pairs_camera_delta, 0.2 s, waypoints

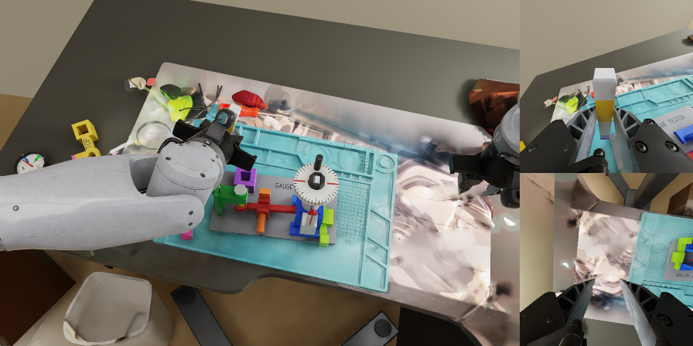R 360 31 690, 0 46 89, -100 -8 5, 36. L -61 -77 750, 16 -41 90, 90 43 4, 20. Camera 790, 0 -48 -88

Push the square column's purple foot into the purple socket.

R: position x=+0 y=+0 z=+0 grip=+1 | L: position x=+16 y=+11 z=-8 rotation rx=+1.7 ry=+3.3 rz=-8.0 grip=-20
